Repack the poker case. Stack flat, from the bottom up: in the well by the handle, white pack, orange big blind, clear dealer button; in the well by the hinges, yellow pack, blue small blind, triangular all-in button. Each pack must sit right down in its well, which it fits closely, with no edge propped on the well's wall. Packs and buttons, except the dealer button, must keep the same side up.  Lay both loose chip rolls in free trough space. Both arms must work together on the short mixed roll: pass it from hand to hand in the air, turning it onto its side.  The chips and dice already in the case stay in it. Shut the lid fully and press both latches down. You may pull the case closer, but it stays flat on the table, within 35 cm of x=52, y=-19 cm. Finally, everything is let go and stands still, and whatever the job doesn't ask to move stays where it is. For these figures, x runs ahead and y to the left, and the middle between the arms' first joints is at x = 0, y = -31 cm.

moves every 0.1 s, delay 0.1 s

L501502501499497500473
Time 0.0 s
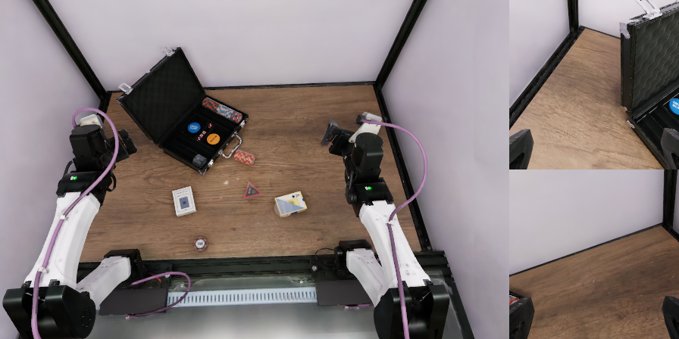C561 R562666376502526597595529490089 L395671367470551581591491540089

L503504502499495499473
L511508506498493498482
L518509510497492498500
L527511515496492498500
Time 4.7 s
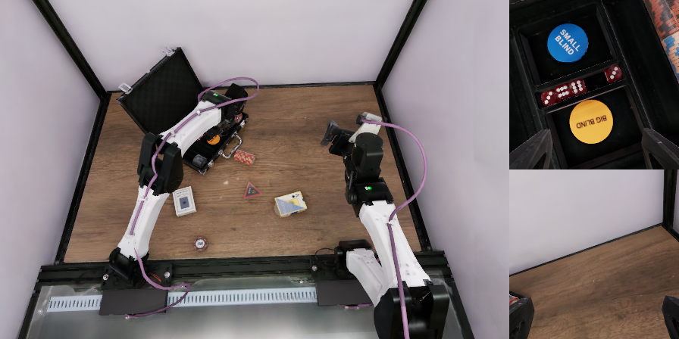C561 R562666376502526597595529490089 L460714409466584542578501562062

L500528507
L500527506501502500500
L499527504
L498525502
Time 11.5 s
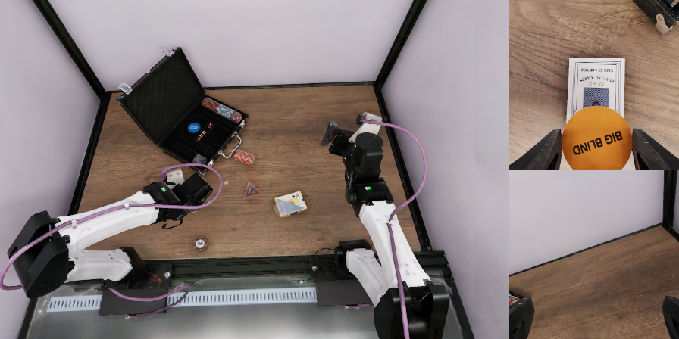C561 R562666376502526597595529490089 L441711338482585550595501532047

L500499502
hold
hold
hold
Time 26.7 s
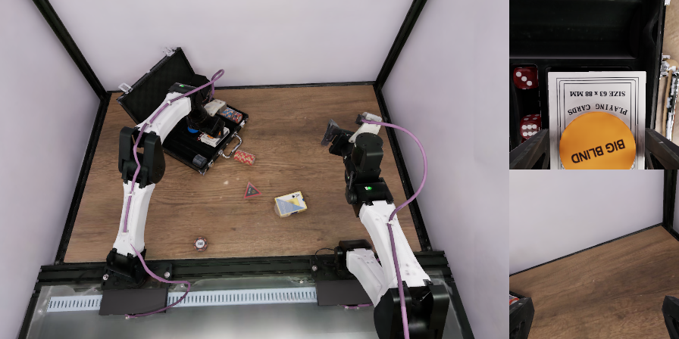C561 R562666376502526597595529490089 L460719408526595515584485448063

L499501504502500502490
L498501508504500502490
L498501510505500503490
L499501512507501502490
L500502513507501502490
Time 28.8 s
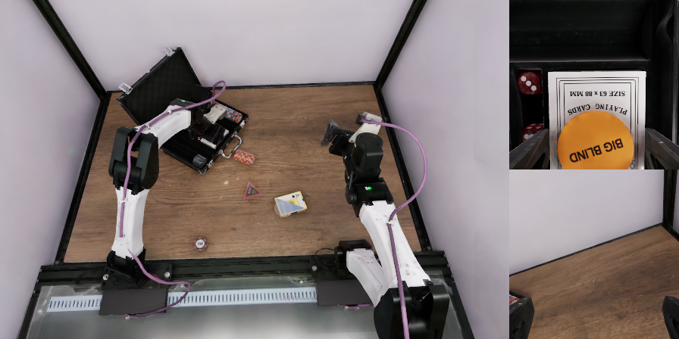C561 R562666376502526597595529490089 L459723408522592532584498446063

L500504501
L500504501
L500503501
L501503501
L500503501
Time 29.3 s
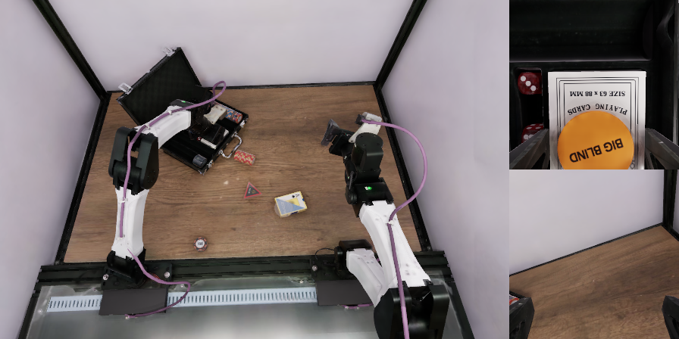C561 R562666376502526597595529490089 L459724408522592532584499446063

L500502501
L500502501
L500502501
L501502501
L500502501
L500502501
L500502501
L500502501
hold
L500502501
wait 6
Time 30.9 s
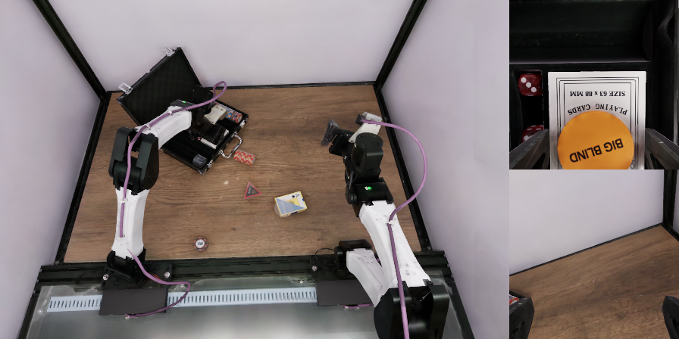C561 R562666376502526597595529490089 L460724409522592533584500446063

hold
L500502500499500501514
L500502500499500501510
L500502500500500501508
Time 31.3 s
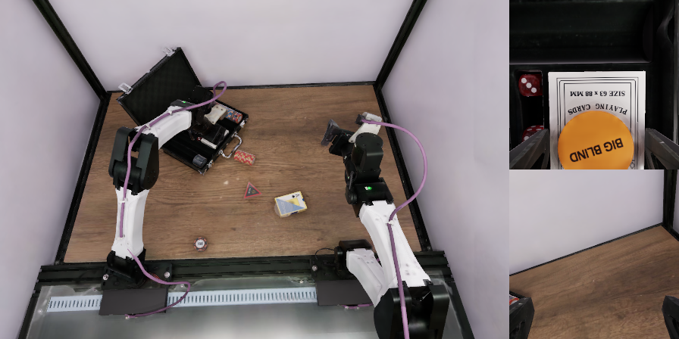C561 R562666376502526597595529490089 L460723409522592533584500446074

L500502499
L500502499
L500503498
L500503498
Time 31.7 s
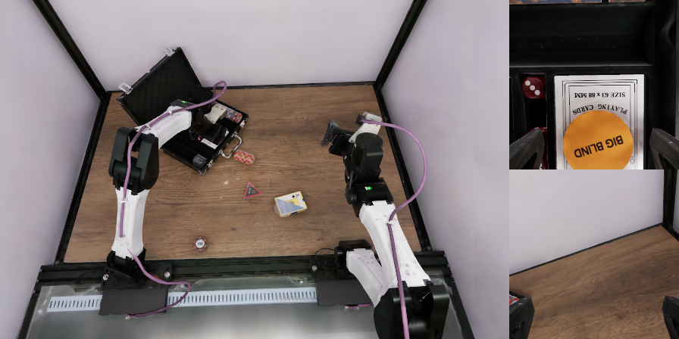C561 R562666376502526597595529490089 L459724409521592534584501446073

L500502498
L500502498
L500502498
L500502497
L500502497
L500501498
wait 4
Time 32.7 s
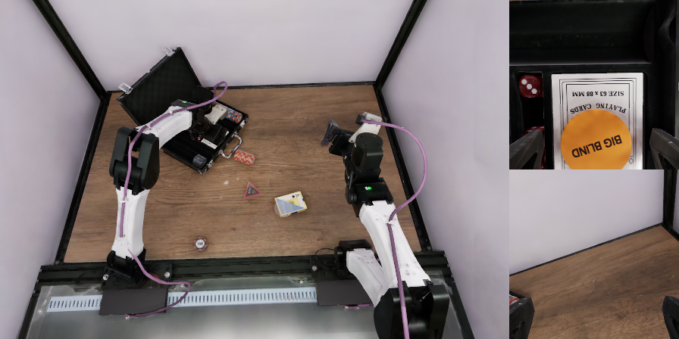C561 R562666376502526597595529490089 L460724409521592533584500446073

L500491502500499499500
L501482504502499499500
L502469505
L501459504
L505455492500501499500
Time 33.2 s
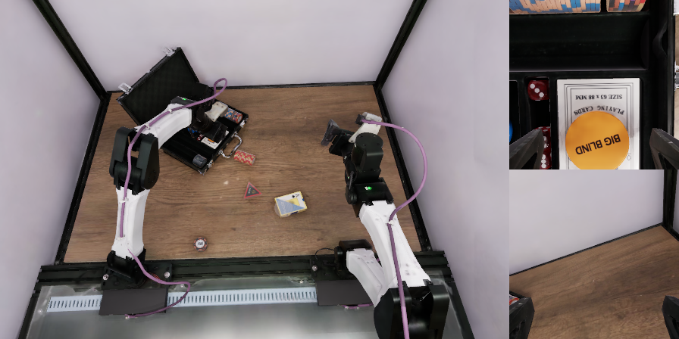C561 R562666376502526597595529490089 L460718411521592534584501446073

L509456479498503500500
L519466459496506501500
L531466447498509501500
L544467436500512500500
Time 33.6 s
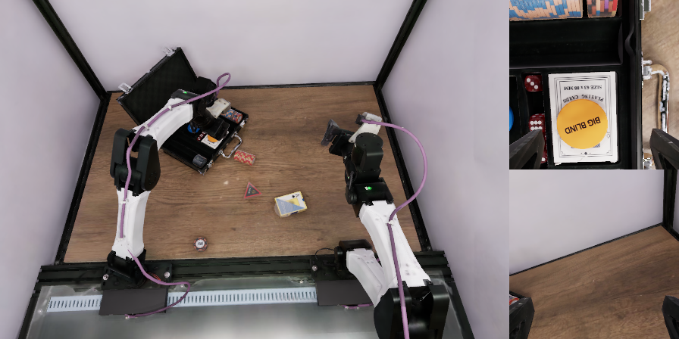C561 R562666376502526597595529490089 L464714405521593530582500443073

L549474427501512500500
L551482423500512500500
L550487424499510501500
L550488427500510500500
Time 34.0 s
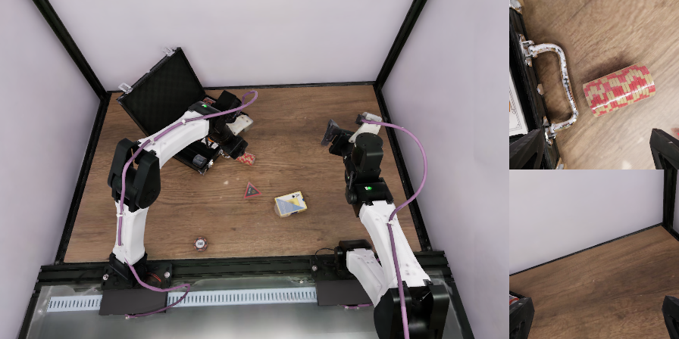C561 R562666376502526597595529490089 L485709380524595522569500427073

L549488428500509500500
L546489427499510500500
L546487428499510500500
L542490437500509499500
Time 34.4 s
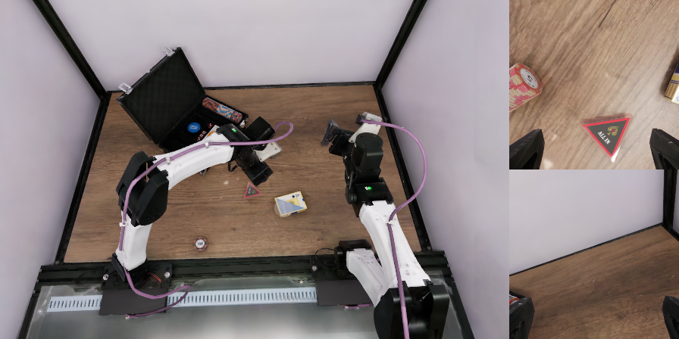C561 R562666376502526597595529490089 L502709360525595517557500418073

L540491446501508498500
L533497461501505497500
L525505471501503498500
L515512482500501500500
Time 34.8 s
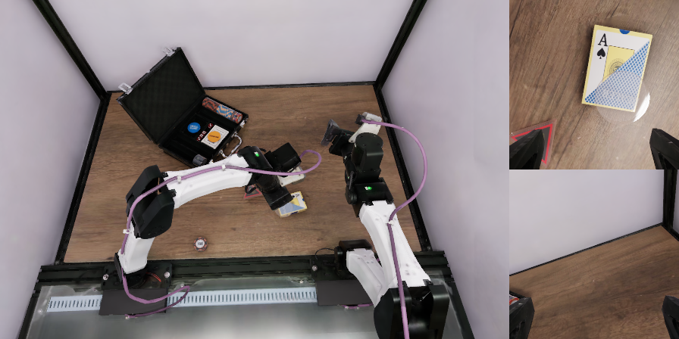C561 R562666376502526597595529490089 L516708341528595514544500410073

L511514489500500501500
L507509496
L505503501500497498500
L504498504501497497500
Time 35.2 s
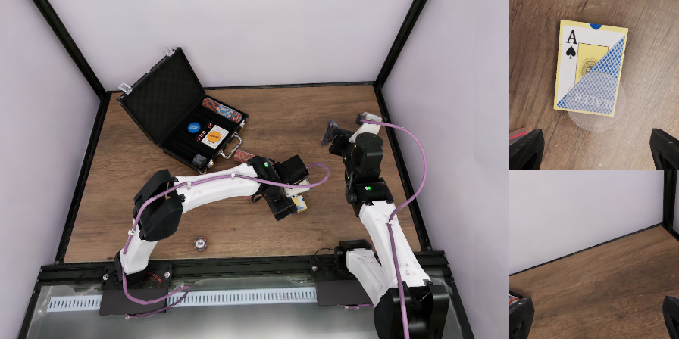C561 R562666376502526597595529490089 L518712336525596512541500409073

L504496504501497497500
L503496504501497497500
L503497504501497497500
L503497504501497498500
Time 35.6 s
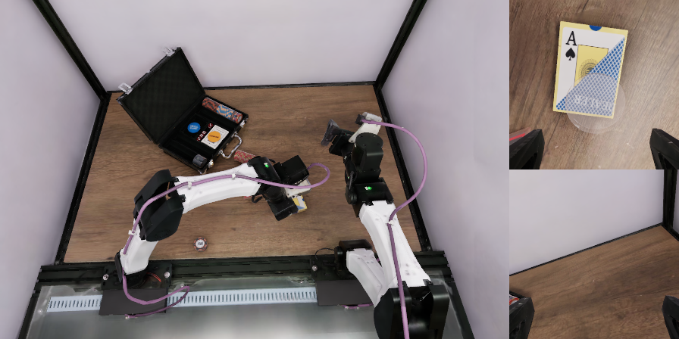C561 R562666376502526597595529490089 L519712337526596512542500409073

L501497503
L500498502
L499498501
L499498501
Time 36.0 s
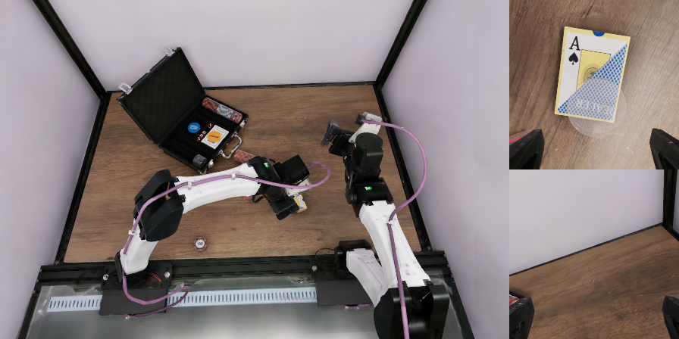C561 R562666376502526597595529490089 L519712337527595513544500410073

L499498500
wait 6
L504504501500500498508
L508509502500501497508
L509517502500501497505
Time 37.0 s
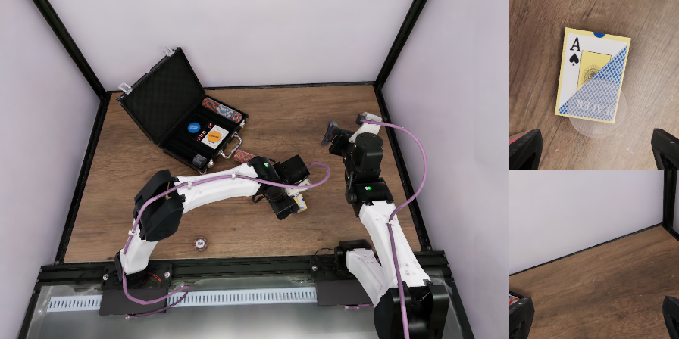C561 R562666376502526597595529490089 L520712338527595514544500410078

L507526501
L503532500499501501500
L500535499499501503500
L498535498498501504500
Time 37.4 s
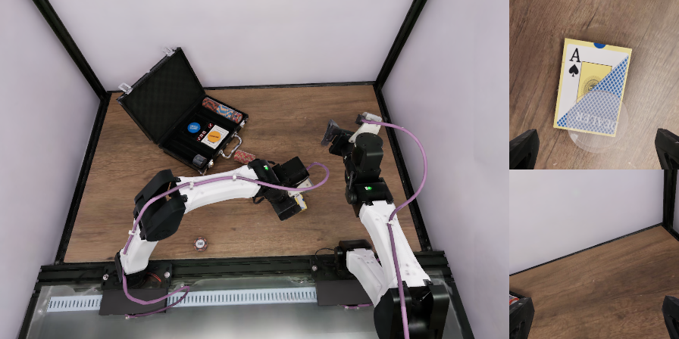C561 R562666376502526597595529490089 L522715338530594515544500410080

L496534497498501504500
L497527497498501503500
L498521497498501503500
L500518497498501502500
